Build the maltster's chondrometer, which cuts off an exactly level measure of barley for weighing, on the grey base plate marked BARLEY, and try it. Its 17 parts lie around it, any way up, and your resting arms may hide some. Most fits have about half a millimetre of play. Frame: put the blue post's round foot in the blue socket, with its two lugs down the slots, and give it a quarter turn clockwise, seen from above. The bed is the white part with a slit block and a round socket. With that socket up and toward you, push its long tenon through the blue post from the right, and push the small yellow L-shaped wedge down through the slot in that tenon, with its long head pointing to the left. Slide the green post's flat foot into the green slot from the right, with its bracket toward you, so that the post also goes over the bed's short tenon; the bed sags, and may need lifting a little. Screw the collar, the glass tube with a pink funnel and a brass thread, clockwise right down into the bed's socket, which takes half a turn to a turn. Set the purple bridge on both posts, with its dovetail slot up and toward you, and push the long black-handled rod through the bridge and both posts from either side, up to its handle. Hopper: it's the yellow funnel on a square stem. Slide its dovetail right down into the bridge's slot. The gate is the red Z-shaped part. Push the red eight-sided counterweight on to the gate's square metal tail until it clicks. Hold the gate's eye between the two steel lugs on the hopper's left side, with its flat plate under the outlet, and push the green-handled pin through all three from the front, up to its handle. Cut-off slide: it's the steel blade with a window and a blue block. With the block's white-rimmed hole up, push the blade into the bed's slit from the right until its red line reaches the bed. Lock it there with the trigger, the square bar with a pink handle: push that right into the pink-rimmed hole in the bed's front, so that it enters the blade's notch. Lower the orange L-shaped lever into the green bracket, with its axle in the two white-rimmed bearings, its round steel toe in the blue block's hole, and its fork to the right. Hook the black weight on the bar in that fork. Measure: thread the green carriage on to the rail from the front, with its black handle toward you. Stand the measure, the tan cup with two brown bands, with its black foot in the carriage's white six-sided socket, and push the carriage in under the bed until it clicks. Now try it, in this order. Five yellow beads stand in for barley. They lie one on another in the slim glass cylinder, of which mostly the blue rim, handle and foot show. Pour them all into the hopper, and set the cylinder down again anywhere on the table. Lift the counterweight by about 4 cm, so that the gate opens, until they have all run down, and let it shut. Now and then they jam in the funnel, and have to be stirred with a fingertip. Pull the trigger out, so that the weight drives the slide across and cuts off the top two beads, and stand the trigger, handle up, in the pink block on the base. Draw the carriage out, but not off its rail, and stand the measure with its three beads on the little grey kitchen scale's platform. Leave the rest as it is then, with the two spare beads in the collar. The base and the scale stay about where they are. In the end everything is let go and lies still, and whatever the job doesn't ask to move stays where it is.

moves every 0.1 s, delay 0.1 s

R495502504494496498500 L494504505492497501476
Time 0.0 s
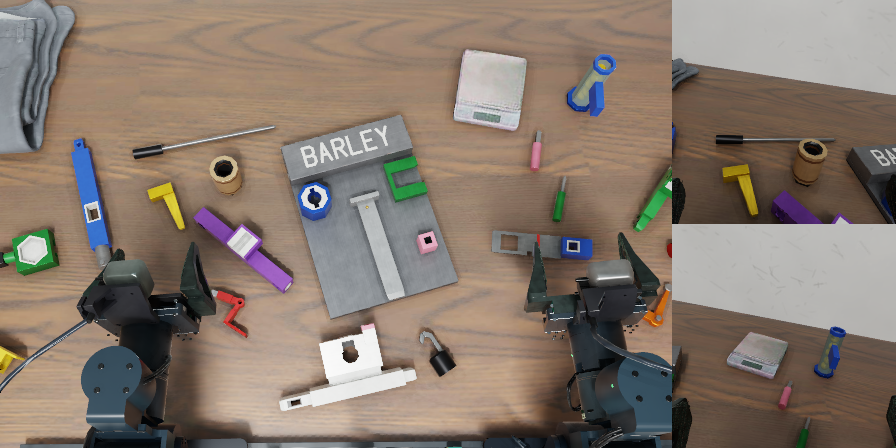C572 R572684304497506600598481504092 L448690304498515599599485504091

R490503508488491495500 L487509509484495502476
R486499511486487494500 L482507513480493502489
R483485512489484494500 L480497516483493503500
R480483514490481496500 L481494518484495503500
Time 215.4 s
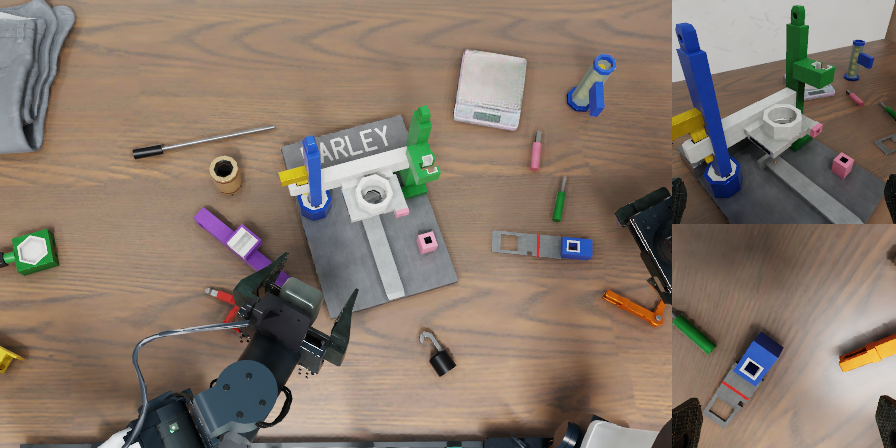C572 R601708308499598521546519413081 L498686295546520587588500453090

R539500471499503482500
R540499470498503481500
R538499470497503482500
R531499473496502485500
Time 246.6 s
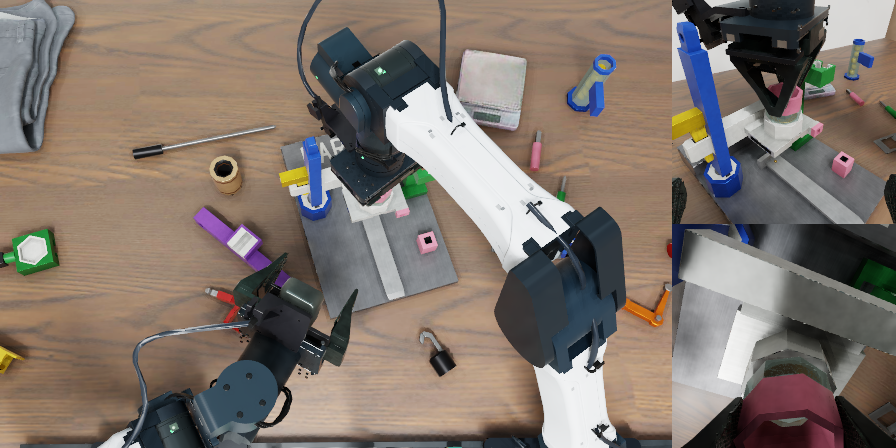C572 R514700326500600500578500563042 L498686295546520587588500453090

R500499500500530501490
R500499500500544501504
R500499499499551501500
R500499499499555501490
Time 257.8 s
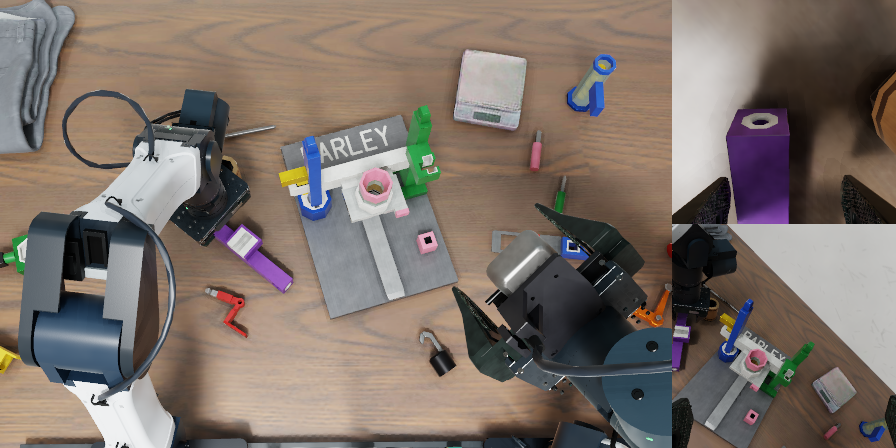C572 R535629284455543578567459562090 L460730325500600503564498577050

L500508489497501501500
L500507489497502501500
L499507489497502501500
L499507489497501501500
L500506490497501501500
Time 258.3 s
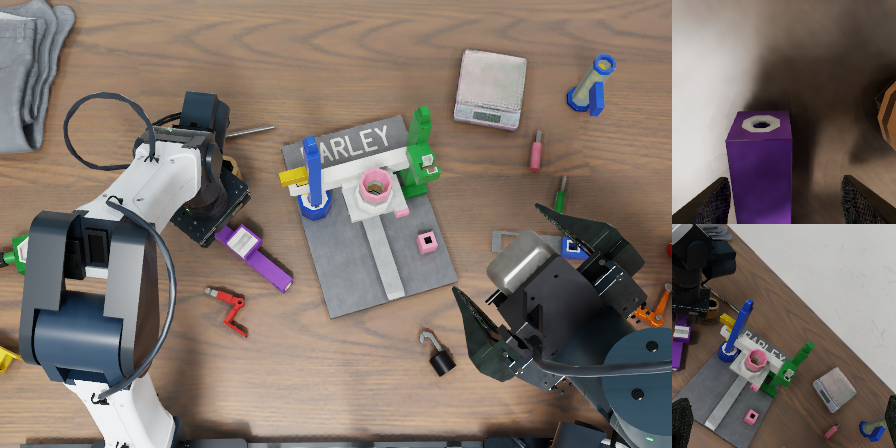C572 R535629284455543578567459562090 L460730324500600502564498577050

L500504492497501501500
L500502496
L499502496
L500501497
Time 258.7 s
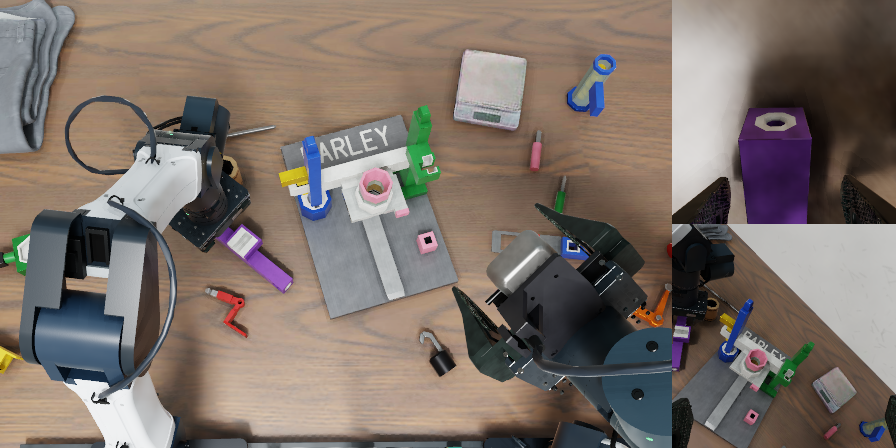C572 R535629284455543578567459562090 L459731323500600500564499577050

L500501498
hold
hold
L500499500500501500460
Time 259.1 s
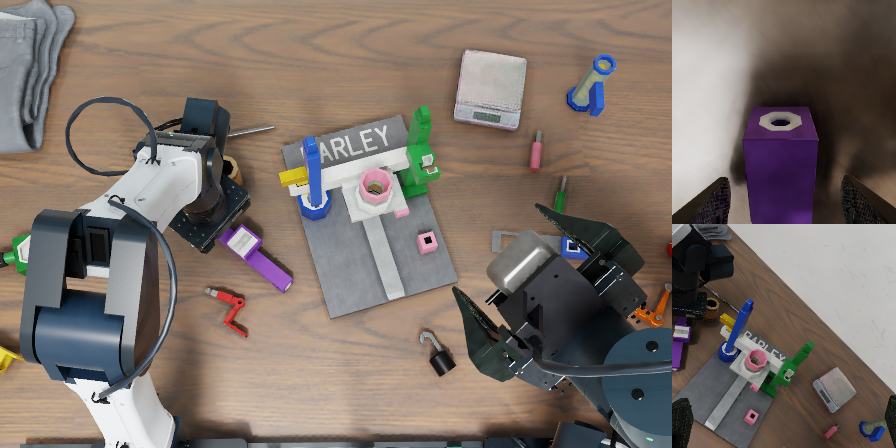C572 R535629284455543578567459562090 L459732322500600500564500577040

L500499500500501500460
L500499500500501500471
L500499501500500500479
L500499501501500500479
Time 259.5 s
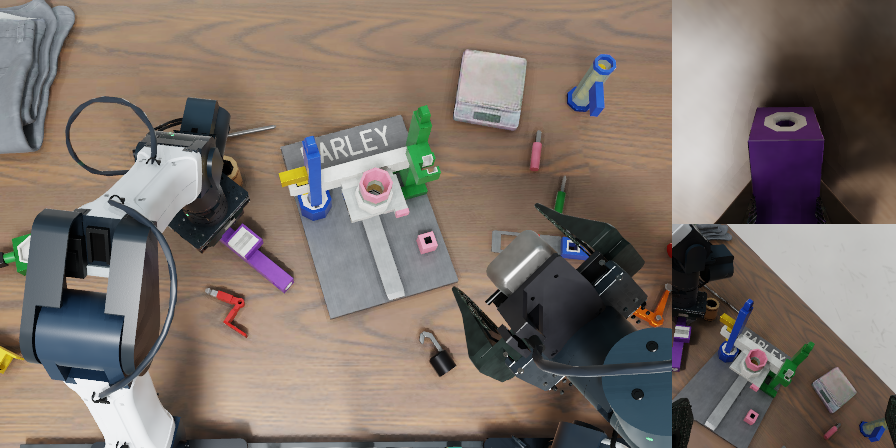C572 R535629284455543578567459562090 L459732322500600500564500577022

L500499501501500500479
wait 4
L500485500501502500490
L499470500502503501490
L498459502506508503490
L498451514513512504490
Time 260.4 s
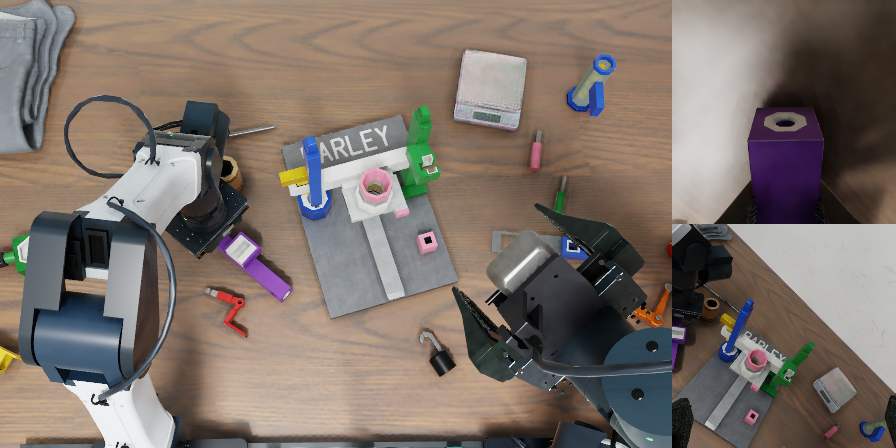C572 R534629284455543578567459562090 L459729318499600495566505575022

L498451518517517506490
L497455516517520508490
L497459514516522510490
L496462510515523511490
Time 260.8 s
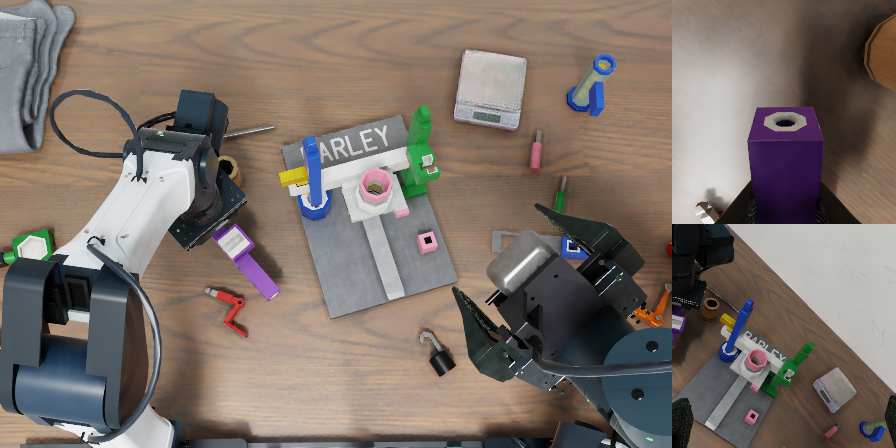C572 R534629284455543578567459562090 L459716321494599510579498562022

L497465508513523512490
L497466507513523513490
L499466509513523514490
L500466509513522514490
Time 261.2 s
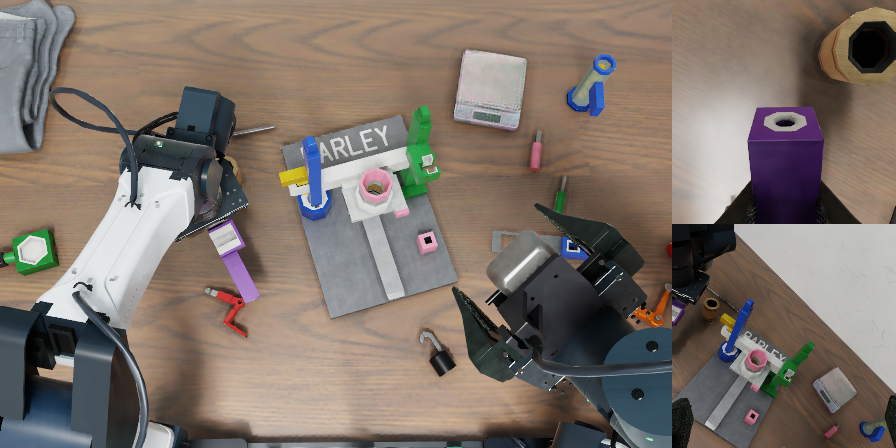C572 R534629284455543578567459562090 L459708322488597523591502542022

L501466510513522515490
L502466510513522515490
L503465510513522515490
L504465510513521516490
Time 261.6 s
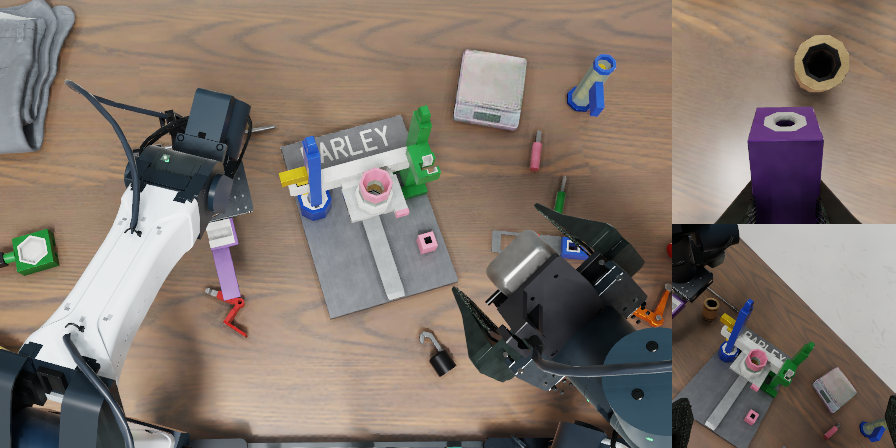C572 R534629284455543578567459562090 L461700324483592536597510520022

L506465510513520516490
L507465511514520517490
L507465512514520517490
L507465511514519517490
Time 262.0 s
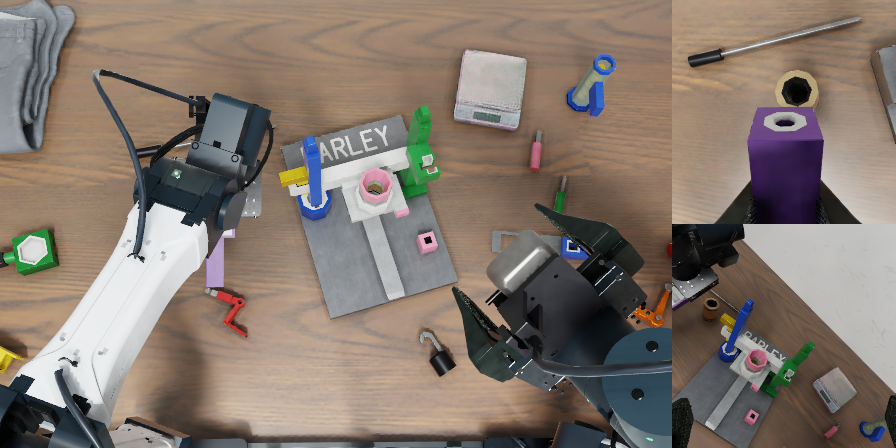C572 R534629284455543578567459562090 L465691328481583553597524497022

L509465510513518518490
L510465510513518519490
L512464511514517519490
L512462511515516519490
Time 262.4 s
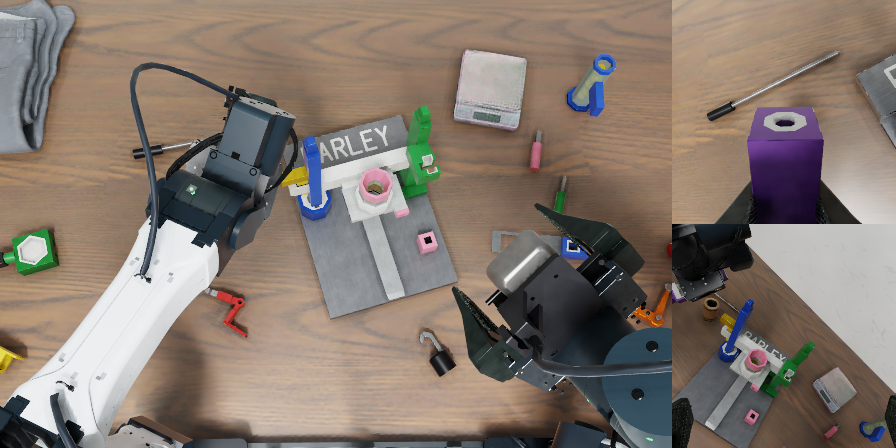C572 R534629284455543578567459562090 L471684331481573565590540481022

L513462510515515519490
L513463510515515520490
L515464510515514521490
L515465509514513521490
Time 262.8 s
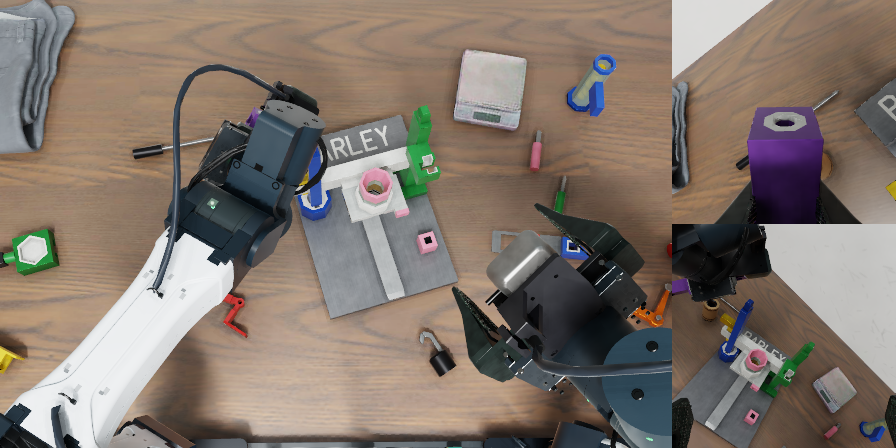C572 R534629284455543578567459562090 L478675335482560578577558473022

L517466508514512522490
L518468508515511522490
L521471508515509523490
L522476507514507525490
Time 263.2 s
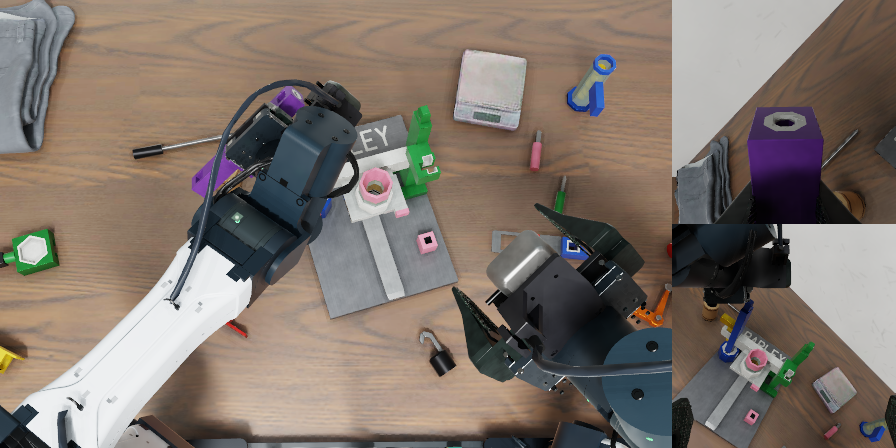C572 R534629284455543578567459562090 L486667338485545588563573473022

L524481507513506526490
L525484507512504527490
L527487506512502528490
L530489506512500528490
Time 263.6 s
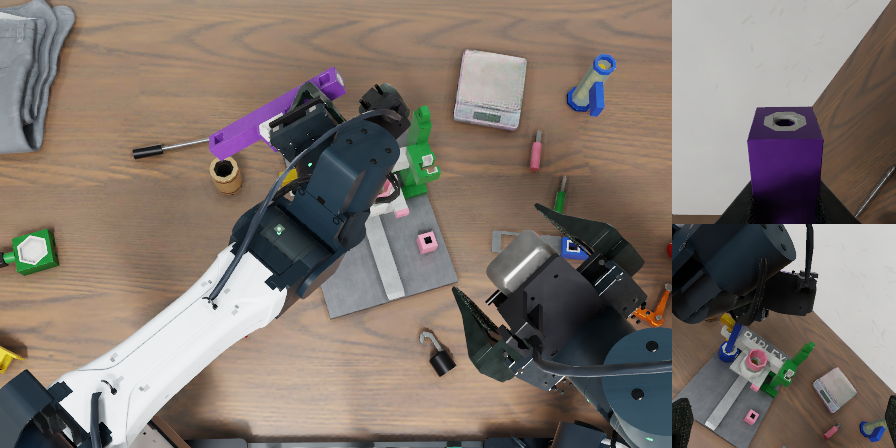C572 R534629284455543578567459562090 L498661341486527595544588482022

L532494504511498529490
L533497502509496529490
L521497501506495523490
L521497501505493520490
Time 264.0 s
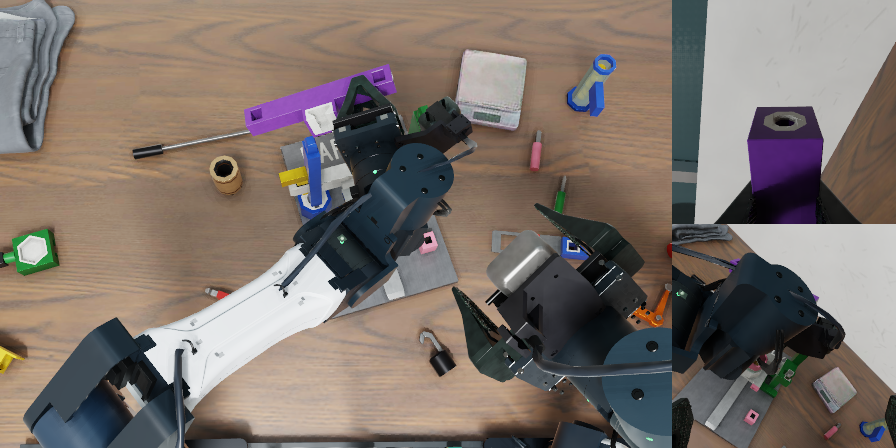C572 R534629284455543578567459562090 L511664342483513598519598490022

L523491502507492515490
L522491501506493512490
L518496500504494511490
L513496501504493508490
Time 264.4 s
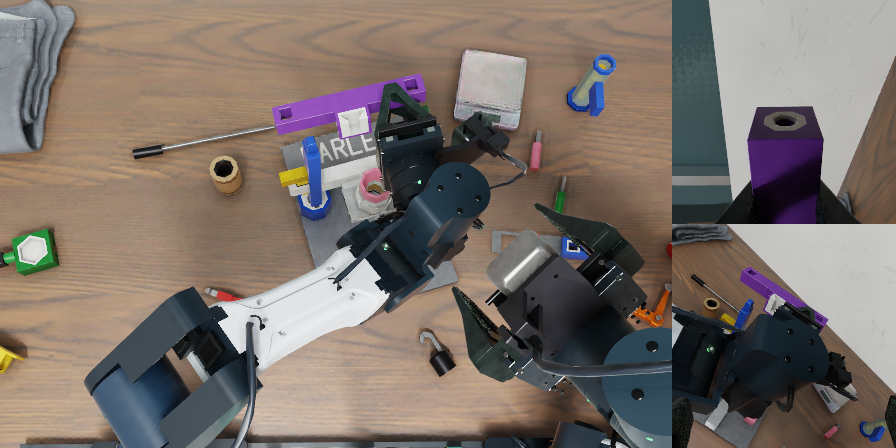C572 R534629284455543578567459562090 L518666343478505597505600496022

L513495501504494506490
L511498500503496504490
L507498500502497502490
L505497501502497500490
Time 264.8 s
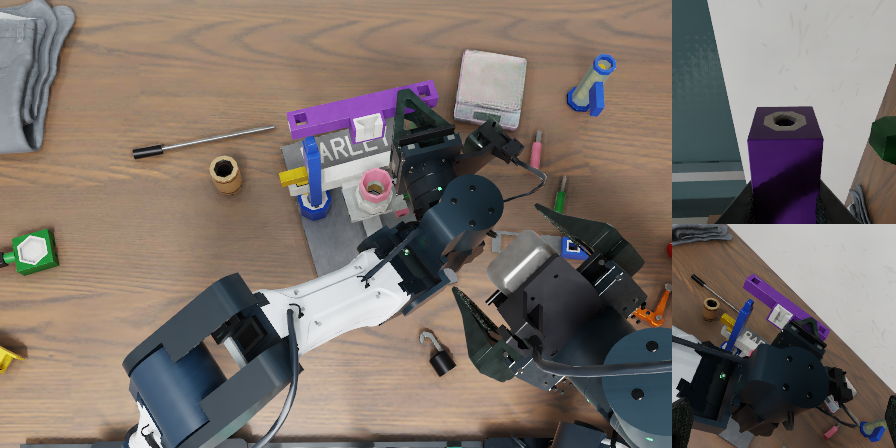C572 R534629284455543578567459562090 L521669343475501597498600498022

L505496501502498499490
L505497501502498498490
L505497501503499497490
L505498501503499497490
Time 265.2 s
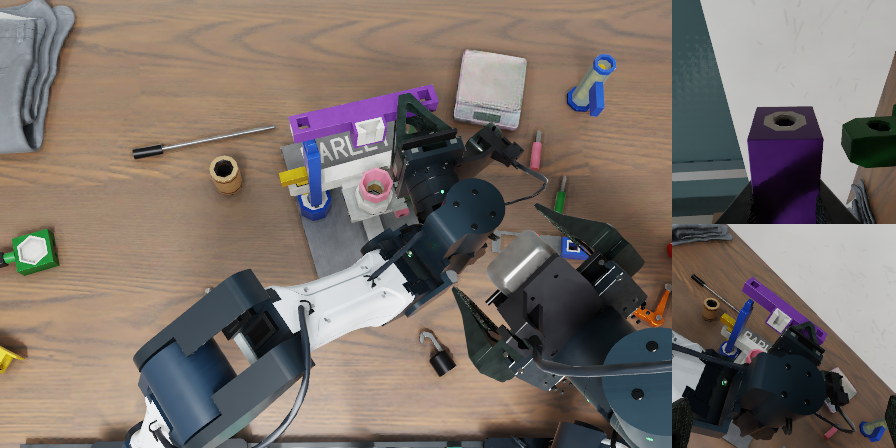C572 R534629284455543578567459562090 L521670343473501596497600498022

L504498501502499498490
L504498500
L503496500
L503495500502500497490
